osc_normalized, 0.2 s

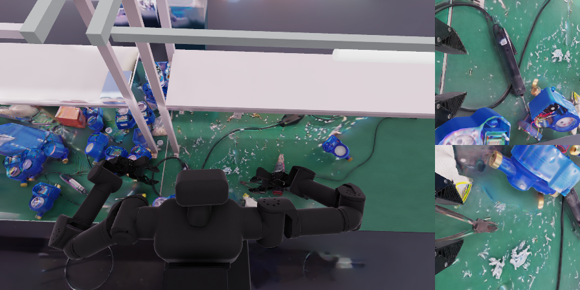R 293 -251 68, 10 56 -83, 98 -20 -1, 50. L 297 259 149, 5 -59 -81, -100 -9 1, 56. Camera -130 -44 1355, 46 -1 -89, 2 -100 2

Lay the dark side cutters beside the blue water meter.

[0.103, 0.132, 0.102, 0.001, 0.001, 0.101, 0.88, 0.037, -0.153, 0.024, -0.011, -0.004, -0.018, -0.04]
